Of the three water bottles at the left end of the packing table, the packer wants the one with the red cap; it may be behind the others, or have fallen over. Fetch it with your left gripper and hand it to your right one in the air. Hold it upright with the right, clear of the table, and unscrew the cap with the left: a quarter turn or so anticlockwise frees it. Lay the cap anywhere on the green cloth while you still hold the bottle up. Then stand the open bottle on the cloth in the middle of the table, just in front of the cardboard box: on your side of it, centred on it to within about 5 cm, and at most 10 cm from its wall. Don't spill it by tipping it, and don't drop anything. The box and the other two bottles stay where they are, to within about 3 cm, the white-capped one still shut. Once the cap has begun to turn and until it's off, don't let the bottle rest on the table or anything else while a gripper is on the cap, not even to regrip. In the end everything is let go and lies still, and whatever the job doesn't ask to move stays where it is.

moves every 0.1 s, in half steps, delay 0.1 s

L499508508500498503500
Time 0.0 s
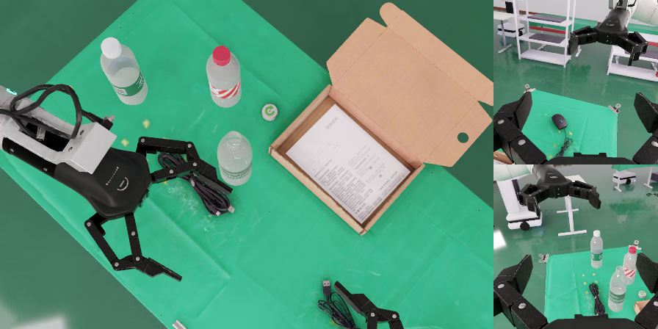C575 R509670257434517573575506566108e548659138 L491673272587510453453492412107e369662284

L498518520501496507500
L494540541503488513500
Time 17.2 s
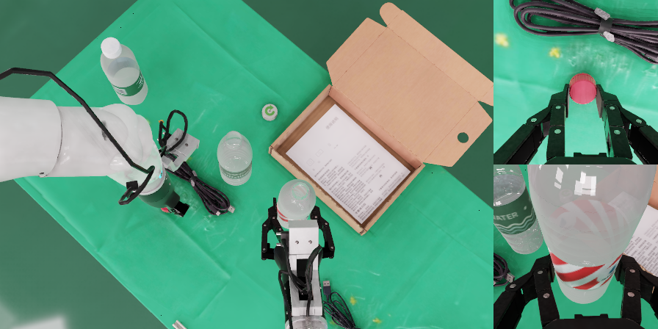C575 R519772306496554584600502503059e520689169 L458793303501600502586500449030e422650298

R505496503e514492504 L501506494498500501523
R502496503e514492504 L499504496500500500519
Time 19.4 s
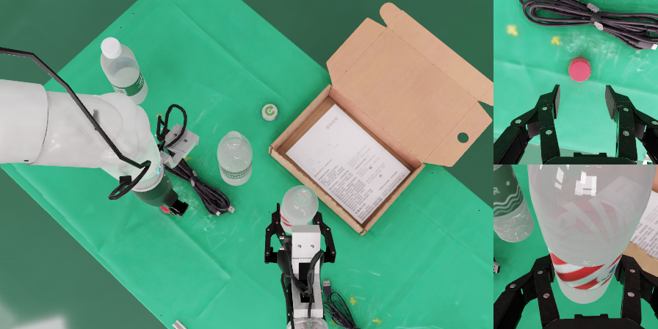C575 R521781305497554584600503502059e525684180 L458779302500600501586501449051e420641301

R491516507 L512452516
R495508507 L506476508
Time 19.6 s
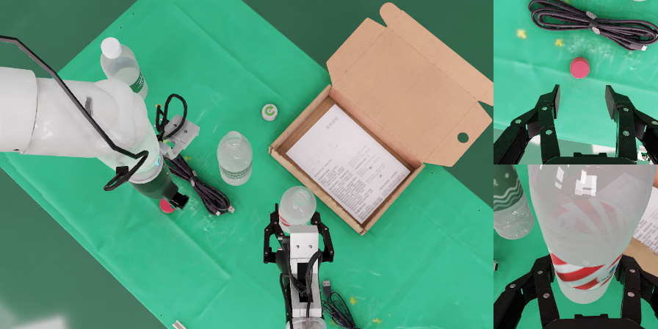C575 R521783306496554584600502503059e523684183 L459773303500600502586501449051e419636303

R494510502 L507490505
R496510498 L506496501
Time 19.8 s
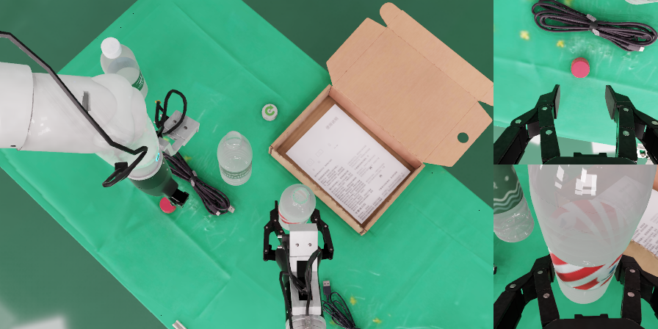C575 R520783307496553585600502503059e522684185 L459772304500600502586501449051e419635303

R495510497 L504498499
R496510495 L506498501e494508499
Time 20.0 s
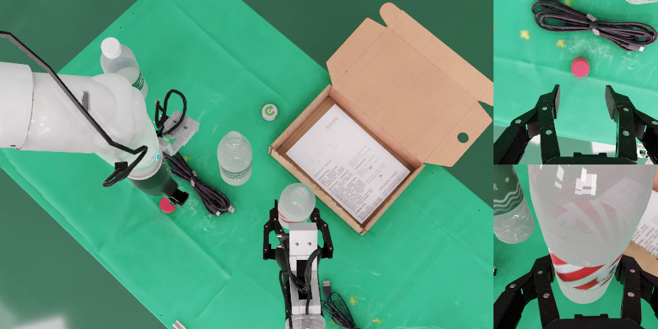C575 R520783307496553585600502503059e521684186 L459771304500600502586501449051e419635303

R498510494 L506498501
R497510492 L496504498
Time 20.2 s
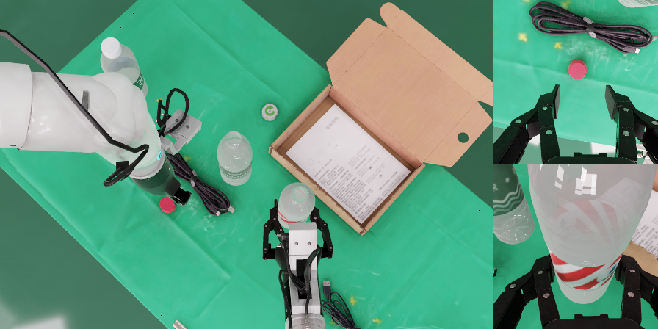C575 R520783307496553585600502503059e521684186 L460771304501600502586500449051e419636303

R497510492 L496502501
R498508494
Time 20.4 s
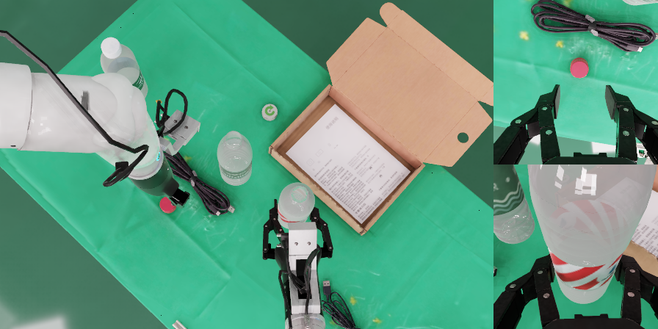C575 R520783307496553585600501504059e521684186 L460771304500600502586501449051e419636303

R499508493
R499508493
